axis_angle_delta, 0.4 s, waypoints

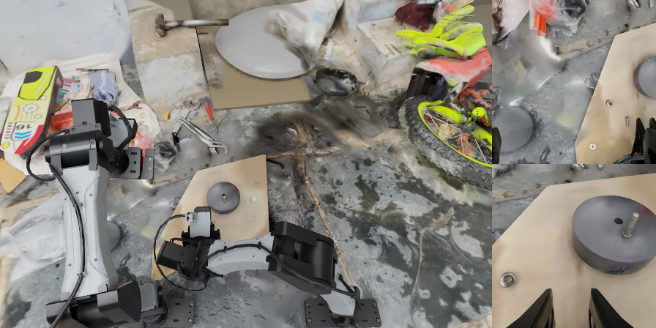R 234 135 68, 88 1 -48, 4 -100 5, 26. L 271 292 304, 47 0 -88, 0 -100 0, 98. Camera -133 35 907, 57 -2 -82, 0 -100 3

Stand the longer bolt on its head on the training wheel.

right position: -1.7 1.7 -1.4; rotation: 0.47 0.84 0.28 5.5; gripper: 2.7
left position: 0.0 0.0 0.0
